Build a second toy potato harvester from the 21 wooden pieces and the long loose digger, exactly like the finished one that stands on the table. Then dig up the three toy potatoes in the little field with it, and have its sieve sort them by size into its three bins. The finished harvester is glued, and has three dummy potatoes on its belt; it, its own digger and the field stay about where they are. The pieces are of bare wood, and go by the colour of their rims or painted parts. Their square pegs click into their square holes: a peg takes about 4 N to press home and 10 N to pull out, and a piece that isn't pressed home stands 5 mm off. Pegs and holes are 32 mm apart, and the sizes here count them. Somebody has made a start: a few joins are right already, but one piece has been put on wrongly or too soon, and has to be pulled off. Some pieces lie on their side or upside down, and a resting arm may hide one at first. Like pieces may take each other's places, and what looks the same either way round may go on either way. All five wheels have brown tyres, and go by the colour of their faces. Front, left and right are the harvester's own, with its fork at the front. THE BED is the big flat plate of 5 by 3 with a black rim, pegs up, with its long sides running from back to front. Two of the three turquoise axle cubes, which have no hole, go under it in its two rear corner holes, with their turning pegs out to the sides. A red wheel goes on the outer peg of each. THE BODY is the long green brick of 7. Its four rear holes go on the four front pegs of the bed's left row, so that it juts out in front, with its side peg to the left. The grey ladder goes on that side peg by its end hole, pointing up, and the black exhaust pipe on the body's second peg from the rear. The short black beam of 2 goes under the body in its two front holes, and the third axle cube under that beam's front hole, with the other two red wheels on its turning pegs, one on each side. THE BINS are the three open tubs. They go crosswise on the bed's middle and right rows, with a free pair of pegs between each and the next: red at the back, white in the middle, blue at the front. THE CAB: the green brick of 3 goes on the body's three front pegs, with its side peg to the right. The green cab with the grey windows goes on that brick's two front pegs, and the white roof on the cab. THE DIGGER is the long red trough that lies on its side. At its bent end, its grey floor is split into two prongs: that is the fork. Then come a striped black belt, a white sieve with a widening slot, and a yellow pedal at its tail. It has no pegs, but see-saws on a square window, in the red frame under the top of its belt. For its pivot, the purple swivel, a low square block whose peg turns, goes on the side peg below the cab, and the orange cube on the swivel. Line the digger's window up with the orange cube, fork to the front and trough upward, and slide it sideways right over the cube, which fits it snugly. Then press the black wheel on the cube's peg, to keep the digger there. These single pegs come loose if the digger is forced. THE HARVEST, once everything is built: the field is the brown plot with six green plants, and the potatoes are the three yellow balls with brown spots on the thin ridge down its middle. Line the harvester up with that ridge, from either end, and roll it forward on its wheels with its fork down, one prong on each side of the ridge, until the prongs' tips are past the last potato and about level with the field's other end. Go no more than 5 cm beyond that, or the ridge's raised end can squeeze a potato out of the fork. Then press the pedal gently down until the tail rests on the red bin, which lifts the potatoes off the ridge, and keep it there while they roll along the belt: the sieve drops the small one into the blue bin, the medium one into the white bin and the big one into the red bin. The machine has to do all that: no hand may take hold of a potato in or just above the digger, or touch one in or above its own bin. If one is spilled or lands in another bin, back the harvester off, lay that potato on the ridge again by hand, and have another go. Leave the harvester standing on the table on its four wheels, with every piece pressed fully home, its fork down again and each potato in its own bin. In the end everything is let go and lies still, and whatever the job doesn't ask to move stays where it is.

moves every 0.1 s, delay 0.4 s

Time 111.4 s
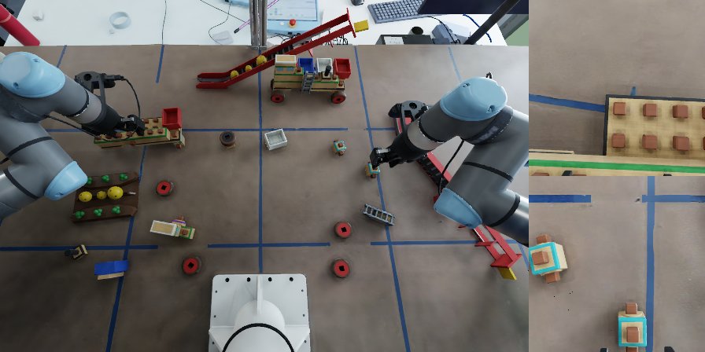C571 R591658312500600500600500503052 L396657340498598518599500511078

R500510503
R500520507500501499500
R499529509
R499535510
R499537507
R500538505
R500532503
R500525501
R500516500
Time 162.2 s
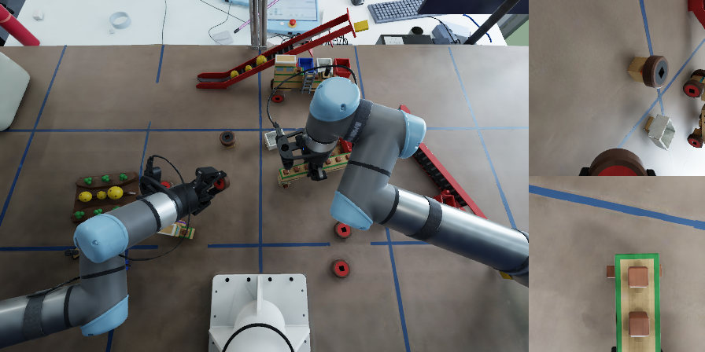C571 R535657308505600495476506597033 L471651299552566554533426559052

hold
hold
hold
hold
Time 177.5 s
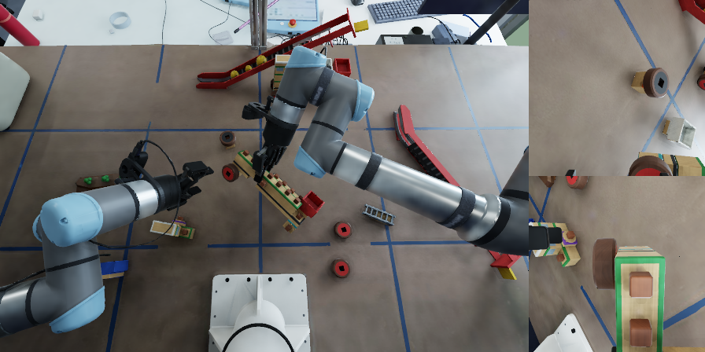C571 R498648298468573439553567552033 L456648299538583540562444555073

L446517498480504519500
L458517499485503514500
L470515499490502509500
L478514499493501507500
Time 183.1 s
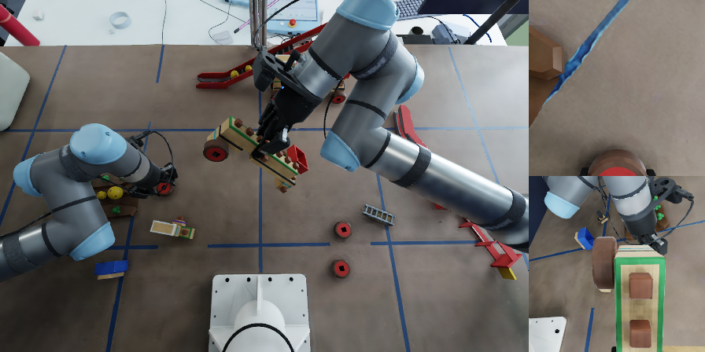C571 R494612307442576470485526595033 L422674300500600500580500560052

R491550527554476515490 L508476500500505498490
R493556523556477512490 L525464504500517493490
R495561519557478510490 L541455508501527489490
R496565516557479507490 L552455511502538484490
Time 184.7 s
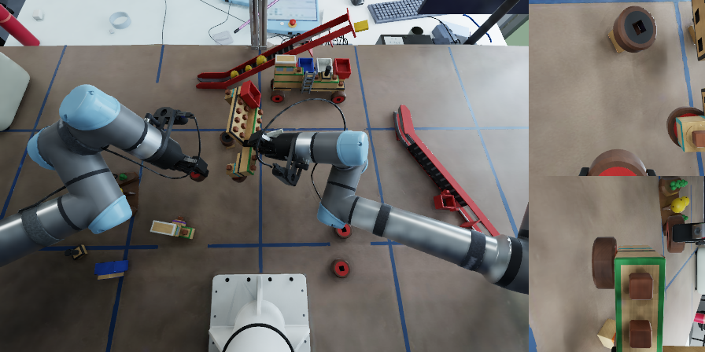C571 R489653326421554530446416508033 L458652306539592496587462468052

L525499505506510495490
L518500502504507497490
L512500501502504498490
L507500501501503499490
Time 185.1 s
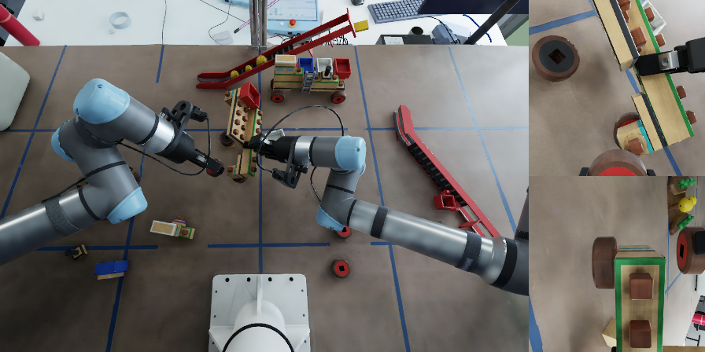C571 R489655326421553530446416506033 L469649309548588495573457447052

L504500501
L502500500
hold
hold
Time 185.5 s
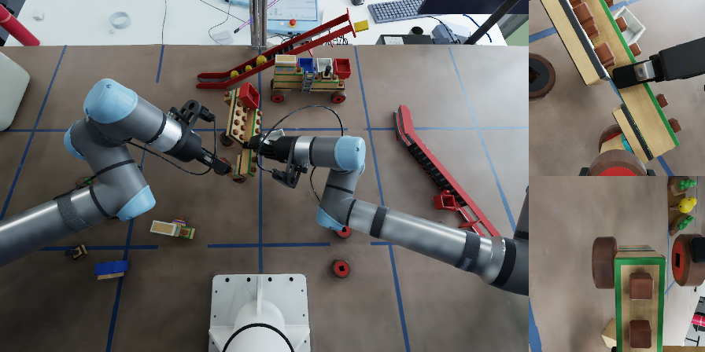C571 R488655326421553530446416506033 L473649309550586495569457442052

hold
hold
hold
hold
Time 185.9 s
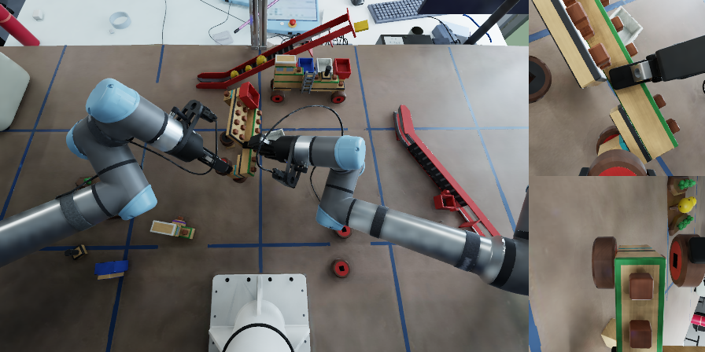C571 R488655326421553530446416506033 L473649309550586494568457441052

L502503501500498500490
L504506501499497500490
L504506501499497500490
L504506500
L503504499
L502503499
L502502499
hold
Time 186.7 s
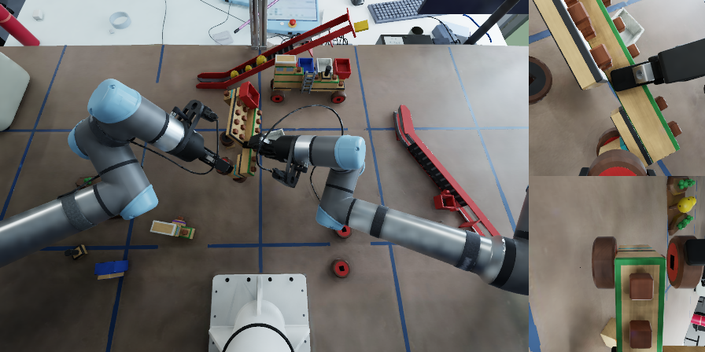C571 R488654326421553530446416506033 L474650310550586495569456442052

hold
hold
hold
hold
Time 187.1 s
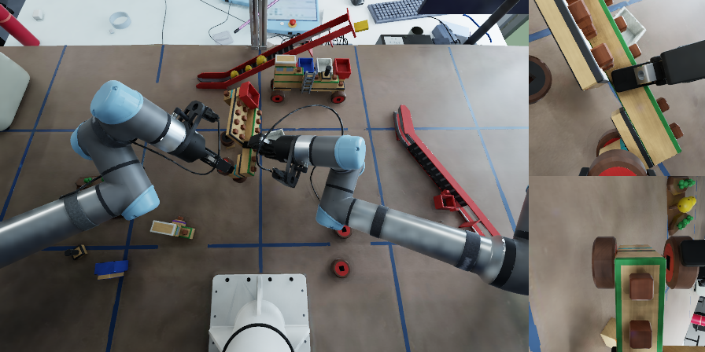C571 R488654326421553530446416506033 L475651309550586495569456443052

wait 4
L500501500
hold
L501502500
L501503500
L502503500
L502503500
L502503500
L502502500
L501502500
hold
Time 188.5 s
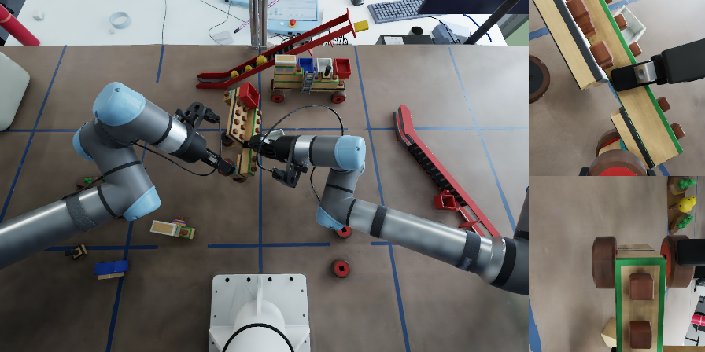C571 R488654326421553530446416506033 L475652309550586495569456443052

hold
hold
L500501500
L501502500499500501490
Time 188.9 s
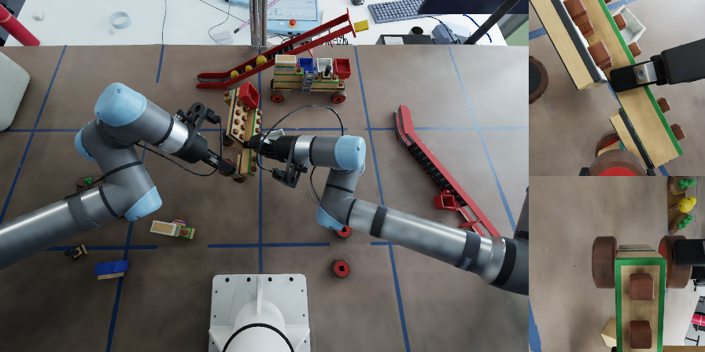C571 R488655326421553530446416506033 L475652309550586495569456443052

L501502500
L501503500
L502503500
L501502500
L501502500
L502503499
L502502499
L502503499
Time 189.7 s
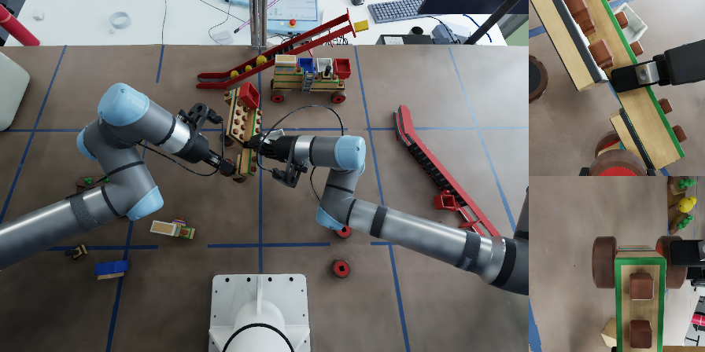C571 R488655326421553530446416506033 L476653309550587494570456443052

L502503499
L501502500
hold
hold
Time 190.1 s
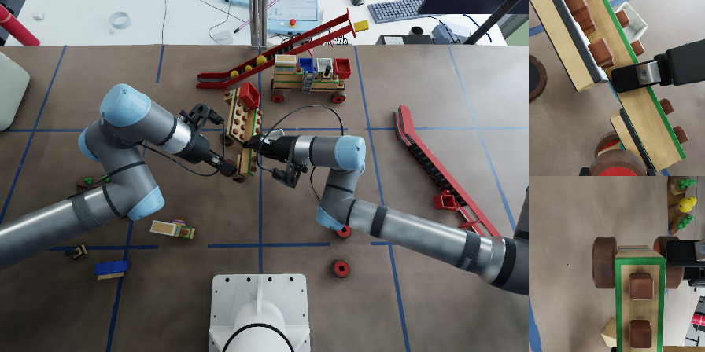C571 R488655326421553530446416506033 L476654309550587494570456443052

hold
hold
hold
L501500500
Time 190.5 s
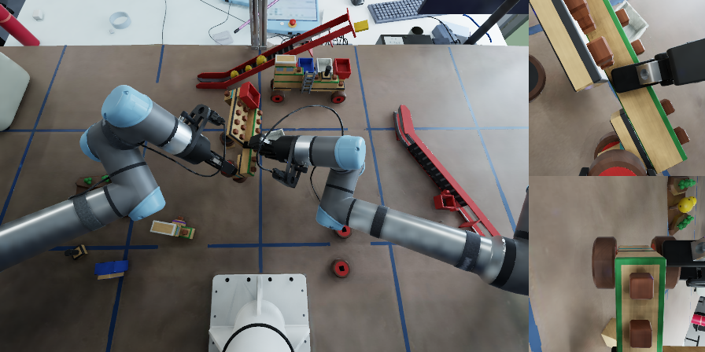C571 R488655326421553530446416506033 L476654309550587494570456443052

hold
hold
hold
hold
hold
L501500499
hold
hold
hold
hold
hold
L501500500
L501501500
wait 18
L501500499
L502500499
hold
hold
hold
hold
hold
hold
hold
hold
hold
hold
L501500500500500500520
L501499501500500500520
L501499501500500500520
L501499500500500500520
L501499500500500500518
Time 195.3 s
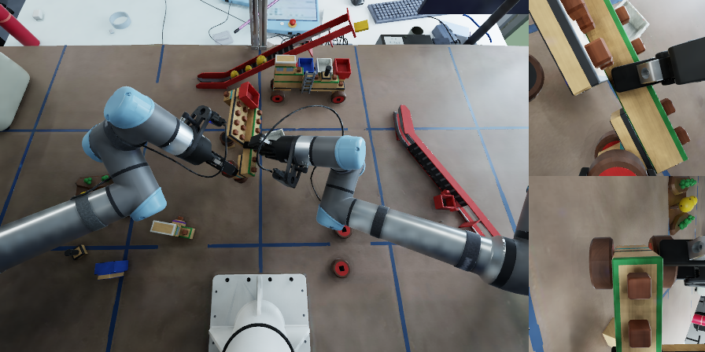C571 R489655326421553530446416506033 L477655309550587494570456443052

hold
hold
hold
hold
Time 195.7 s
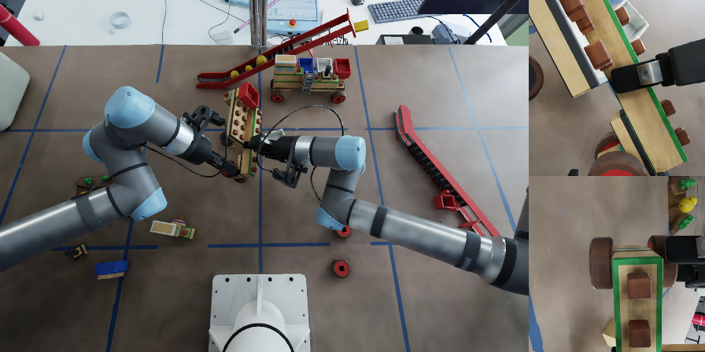C571 R489655326421553530446416506033 L477655309550587494570456443072

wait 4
L495492501
L491484501
L486477502
L481473503
L485478503
L488485502
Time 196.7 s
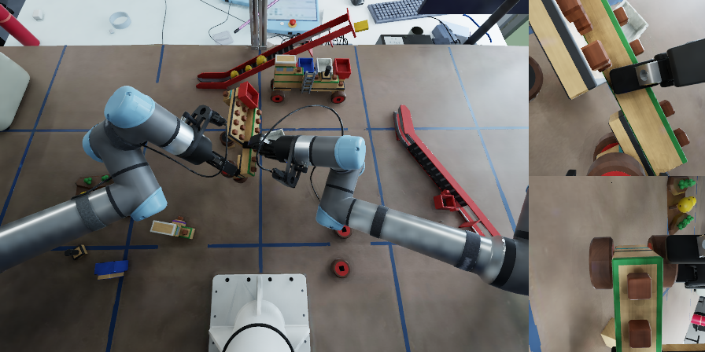C571 R488654326421553530446416506033 L477654309550587494570456443072

L492491502
L495496502
L497498502
L498500501
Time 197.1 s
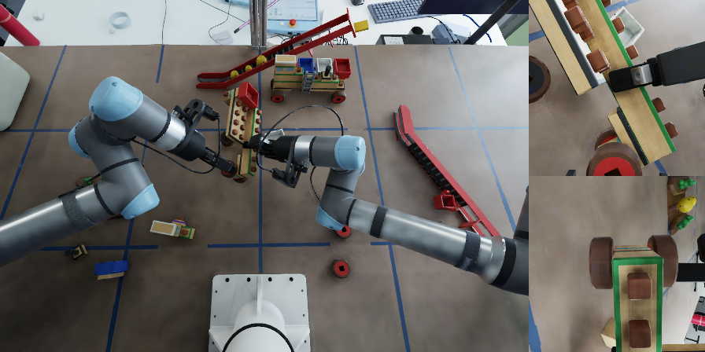C571 R488654326421553530446416506033 L474648309550587494570456443072

L498500501
hold
hold
hold
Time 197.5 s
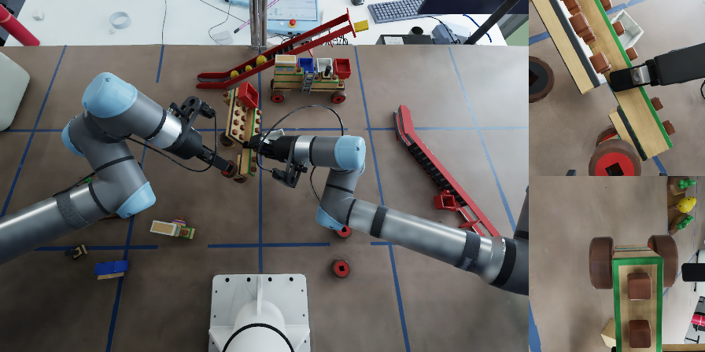C571 R488654326421553530446416506033 L473647310550587494570456443072

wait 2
L490489500
L480477501
R503490494504497494490 L462464501
R506479488507494489490 L448454501
R513472478512488479490 L443453500
R518468469516482472490 L442455500
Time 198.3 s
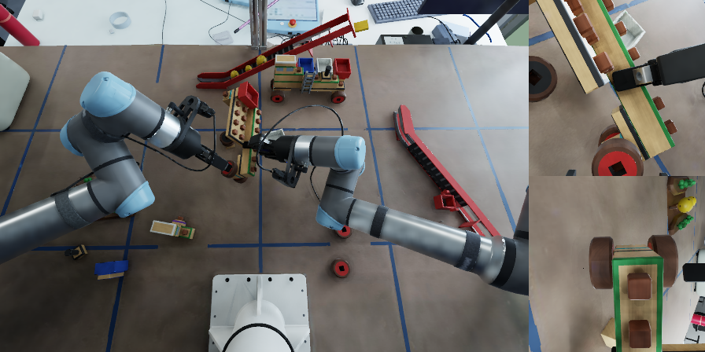C571 R488654326421553530446416506033 L471646310549587494570456443072

R523471461519477466490 L451463499
R526476456520472462490 L460471499
R527484452519469461490 L470478499
R528490451518466460490 L477484499
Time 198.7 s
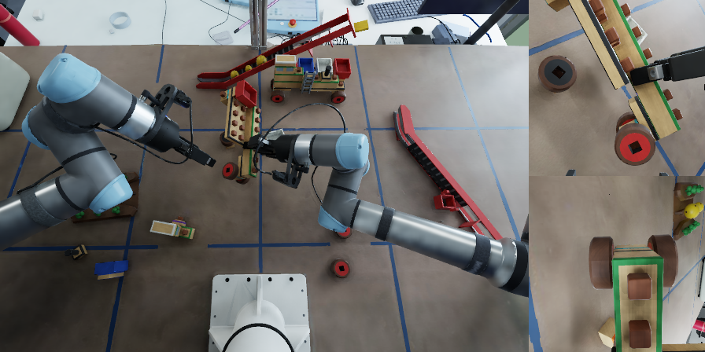C571 R489651324424558530439420499033 L461637310549587494570456443072

R529497451515464461490 L484489500
R529502451513462461490 L490493500
R529508451510461463490 L495496500
R528513452508461464490 L498498500
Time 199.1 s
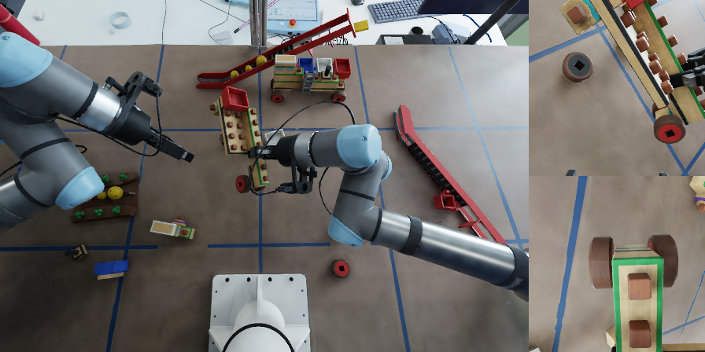C571 R495644313440576525421448469033 L450629310550587494570456444072

R525519458506464468490
R520525464504466471490
R515527474502472477490
R510529481501477481490
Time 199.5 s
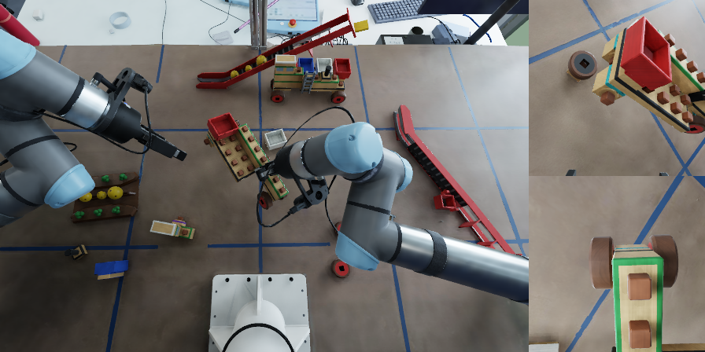C571 R502645302460590519423478440033 L448627310550587494570456444072

R506526488500483486490
R504524493500487490490
R502517496500492494490
R501511498500495496490
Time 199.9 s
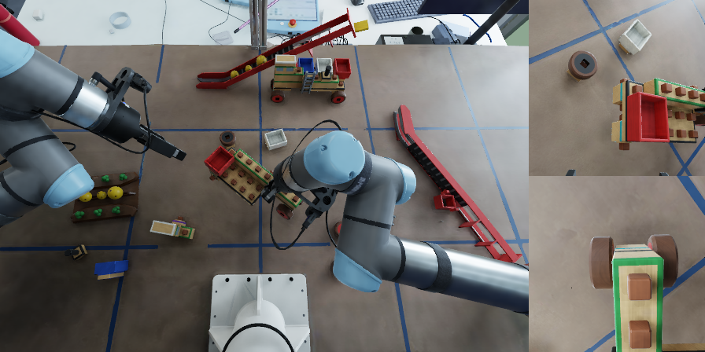C571 R507651294477596513439497421033 L447627310550587494570456443072

R500506499500497498490
R500503499
R500502499
hold
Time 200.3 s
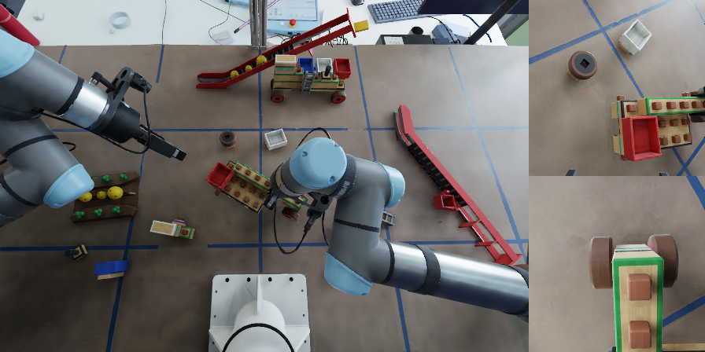C571 R508656292483598512447501415033 L447627310550587494570456443072

hold
hold
hold
hold
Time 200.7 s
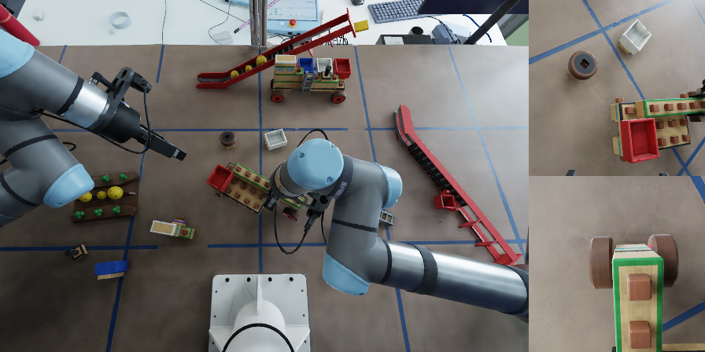C571 R508657292484598511448501414033 L448627310550587494570456443072

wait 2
R500501501
R500502501
R500503501
R500503501
R500503500
R500503500
R500504500
R500504500
R500505500
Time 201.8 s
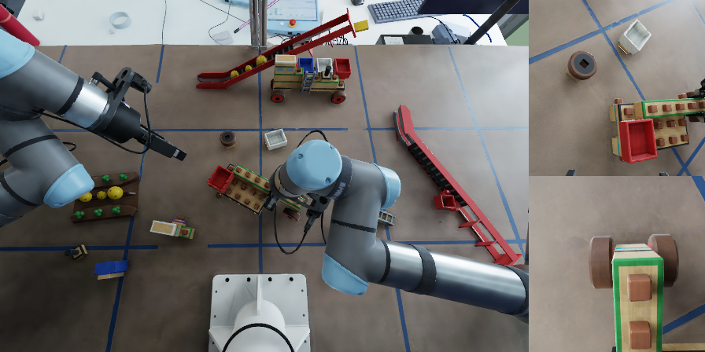C571 R508658292484598511448502414033 L448627310550587494570456443072

R500505500
R500505500
R500504500
R500504500
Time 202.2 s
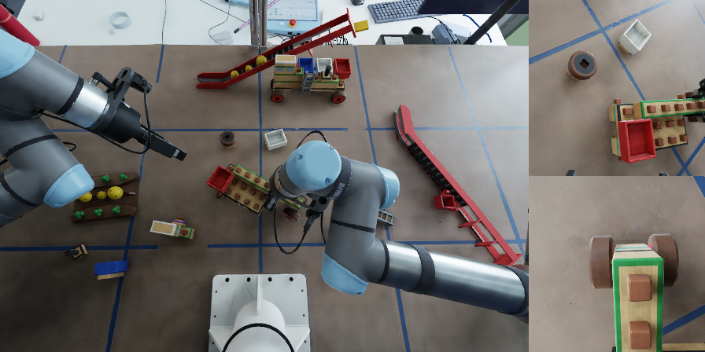C571 R508658292484598511448502414033 L448627310550587494570456443072

R500503500500500501490
R500504500
R500504500
R501504500
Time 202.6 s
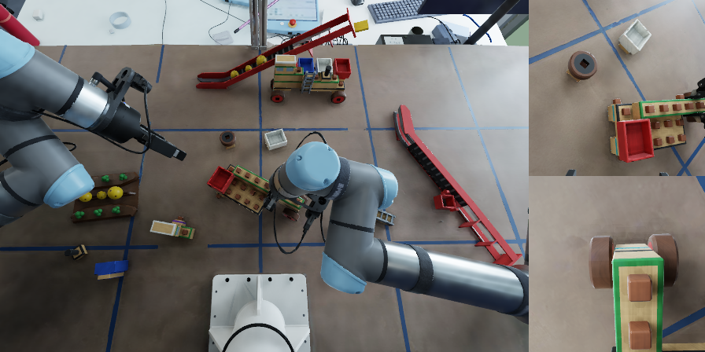C571 R508659292484598511448502414033 L448627310550587494570456443072

R501503500
R502502500
R502501499
R502501499
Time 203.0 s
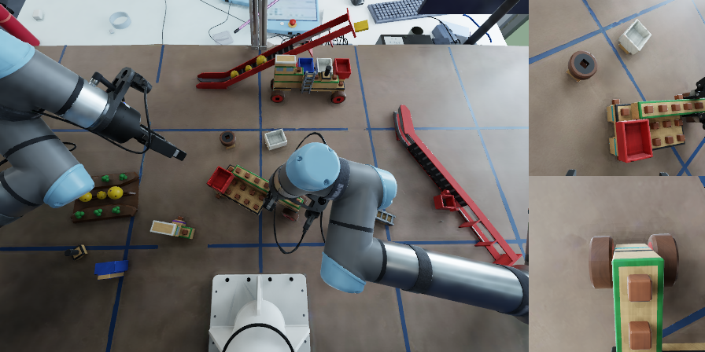C571 R507660292483598511448501414033 L448627310550587494570456443072

hold
hold
hold
hold
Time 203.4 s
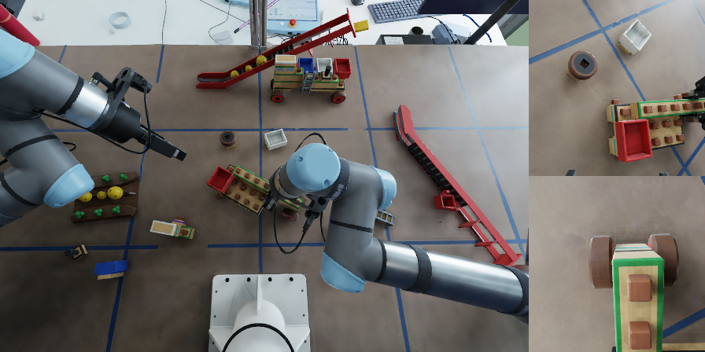C571 R508660292483598511448501414033 L448627310550587494570456443072

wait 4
R499500501500500500520
R499500501500500500520
R499500501500500500520
R499500501500500500520
R499500501500500500520
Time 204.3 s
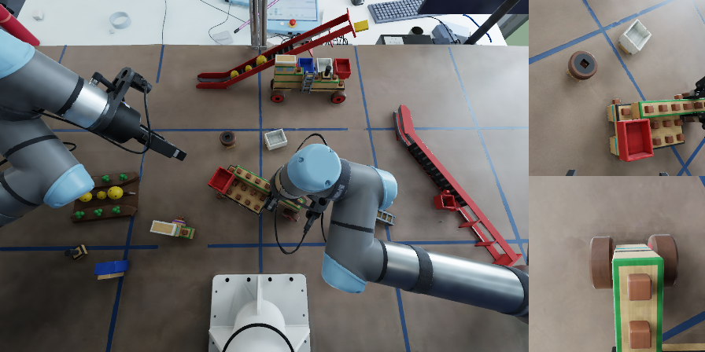C571 R508661292483598511448501414033 L448627310550587494570456443072

R500500501500500500506
hold
hold
hold
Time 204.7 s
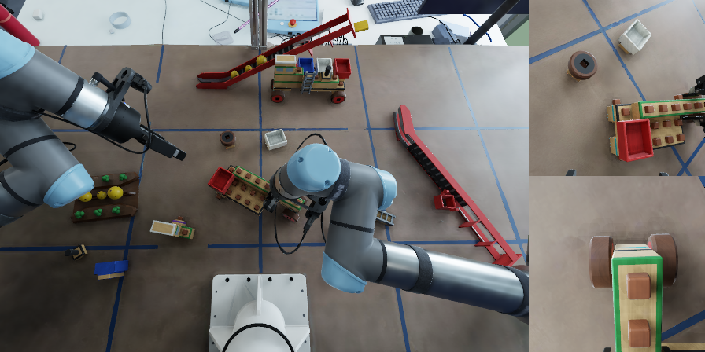C571 R508661292483598511448501414052 L448627310550587494570456443072

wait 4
R502490498 L512503498496492503480
R504479497 L524506496492485506480
R509467496 L538510493487473510480
R514457495 L548511490483464513490
R531454496 L551512490481456516491
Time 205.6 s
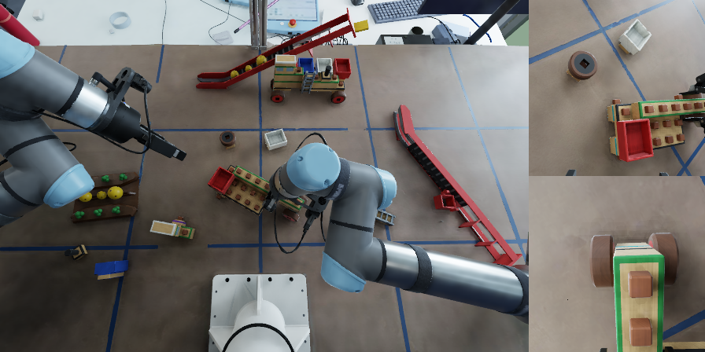C571 R508660292483598511448501414052 L448627310549587494570456444072

R548454498 L552512489480451518500
R557461500 L550512490481448519500
R561469501 L549511490482447519500
R553478502 L547511490484446519500
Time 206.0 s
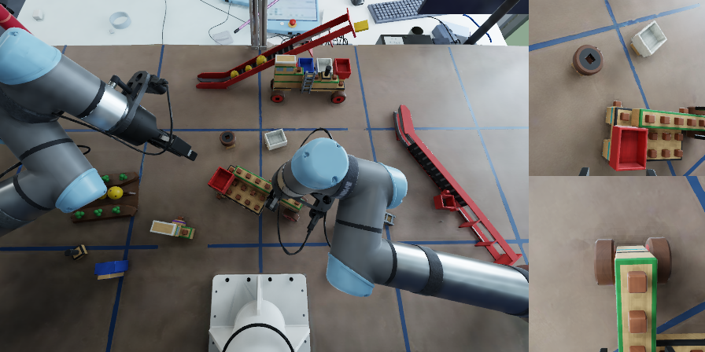C571 R510652291483598511448501414052 L456630309543590495585458467052

R545484502 L547512490486445519500
R534489502 L546514490488444519500
R527492501 L547515490490444519500
R518495501 L546516490493448517500
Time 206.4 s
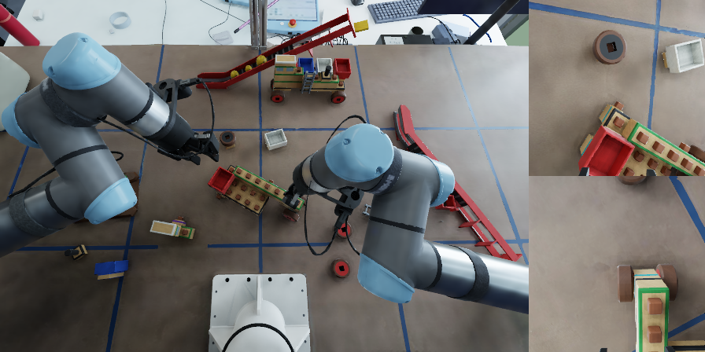C571 R523643292483598511448501414052 L468633307530595496595471513052

R511497500 L545517491494451516500
R506498500 L540517491496459513500
R503499500 L536517492498465511500
L528516494499474508500
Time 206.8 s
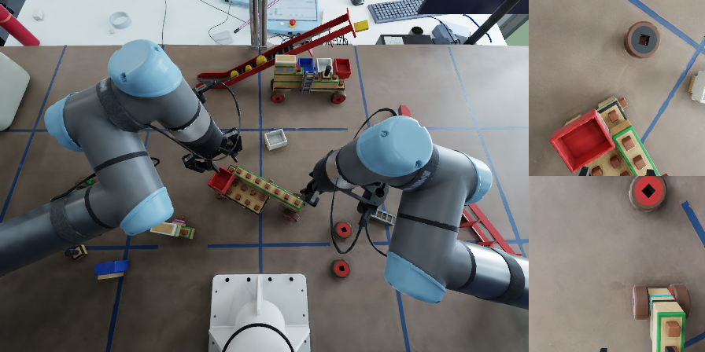C571 R531641292483598511448501414052 L479636305516599497582488557052

L522515495499481506500
L514511497500488504500
L509507498500493502500
L505504498500496501500
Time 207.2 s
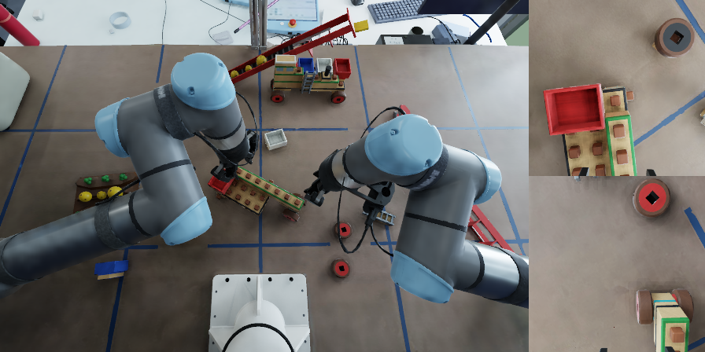C571 R533641292483598511448501414052 L488640303507600497559498581052

L503502499
L502501499
hold
hold
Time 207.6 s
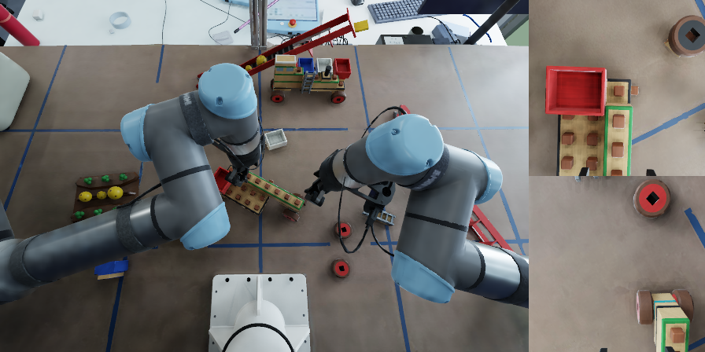C571 R533641292483598511448501414052 L491643302504600498551500586052

hold
hold
hold
hold
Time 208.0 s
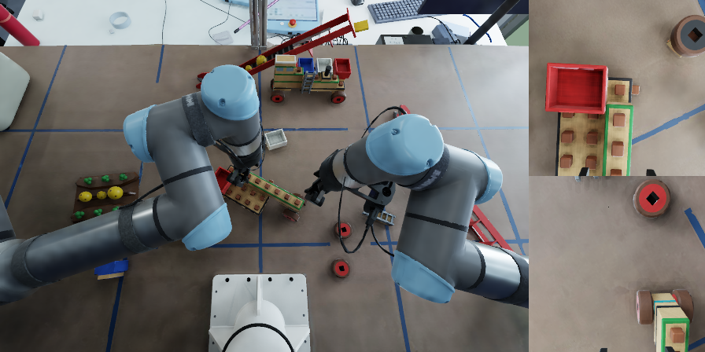C571 R533640292483598511448501414052 L492643302504600498550500587052

L497510502
L495520503
L493529504
L491537504
L493539503
L495540502
L497533501
L498526500
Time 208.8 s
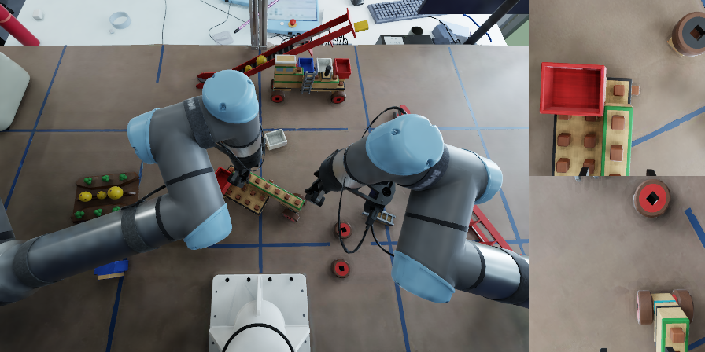C571 R533640292483598511448501414052 L491648303504600498550500587052

L498518500
L498511500
L498506500500500501460
L498504500500500501460
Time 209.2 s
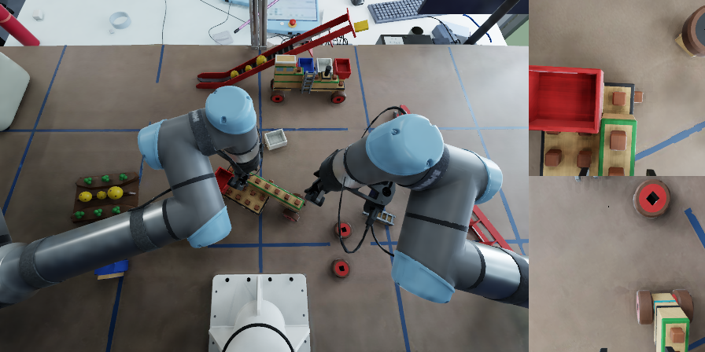C571 R533640292483598511448501414052 L491656303504600498550500587052

L498502500500500501460
L498501500
L499500500500501500460
L499500500500501500468
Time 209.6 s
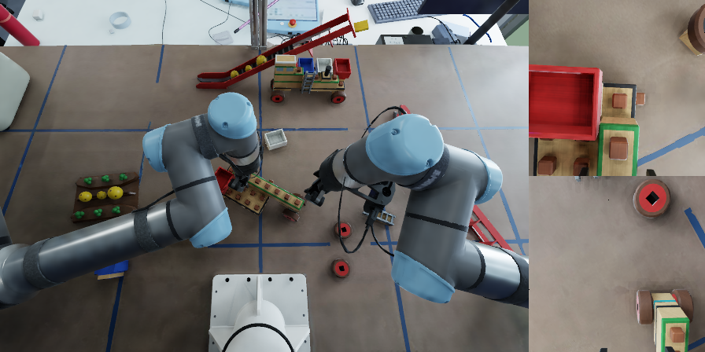C571 R533640292483598511448501414052 L490659303504600498550500587052

L499500500500500500468
L499500500500500500468
hold
hold
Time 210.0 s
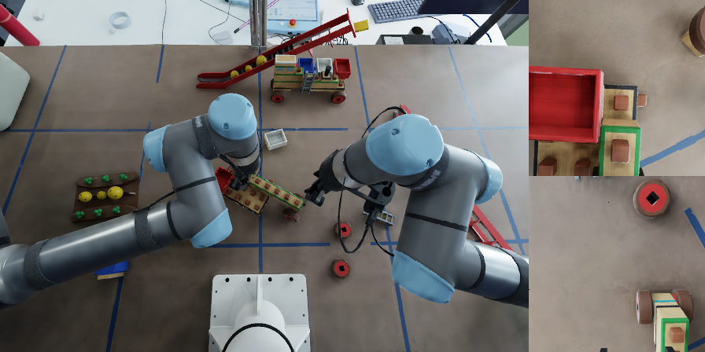C571 R533640292483598511448501414052 L490659303503600498550500587033

R509505490500499499520
R519510481499497497520
R534518465498492494520
R546525452496487491520
R553530445495484489513
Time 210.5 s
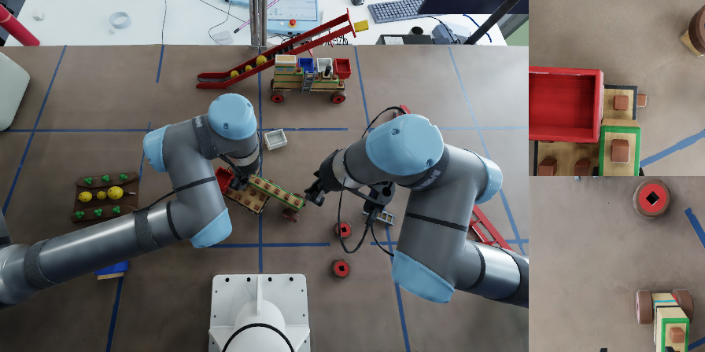C571 R533641292483598511448501414052 L490659303503600498550500586033

R557533442494482487500
R553532447494483488500
R548531453494485490500
R537526463495488493500
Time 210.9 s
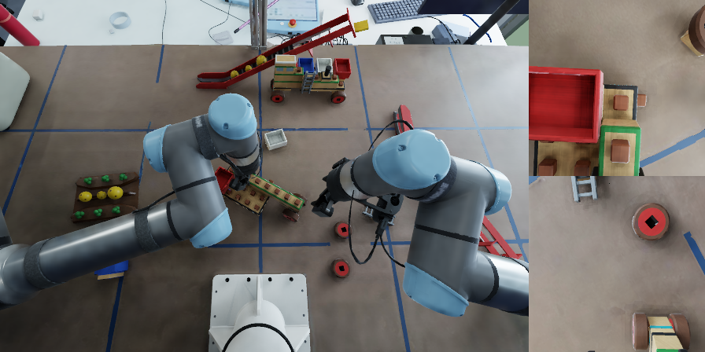C571 R541645284488599508455502411072 L490659303503600498550500586033

R528523472497491495500
R519518480498494497500
R514516486499496498500
R509512491499497498500
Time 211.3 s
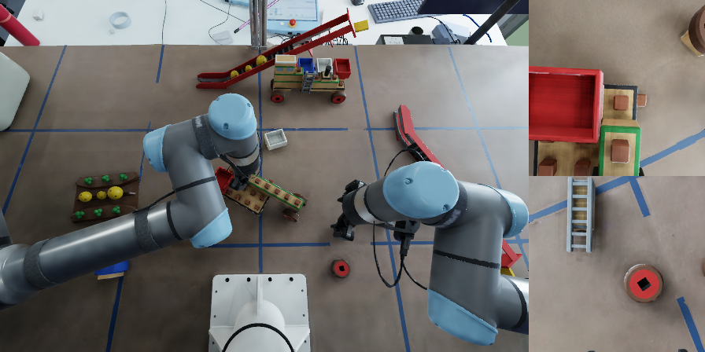C571 R553653271497600502467501406072 L490659303503600498550500586033

R506508495
R503505497
R502502499
R502501499
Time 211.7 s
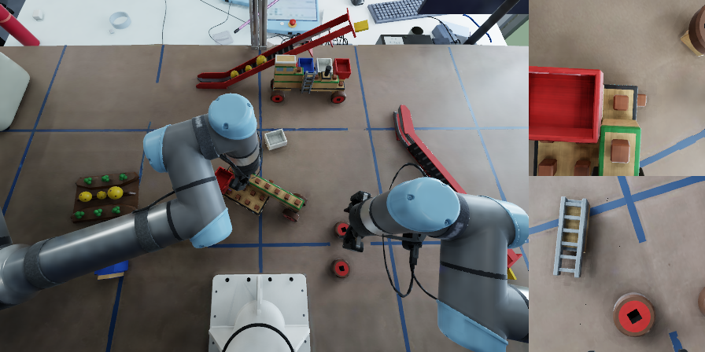C571 R558658267499600500472500404072 L490659303503600498550500586033

hold
hold
hold
hold
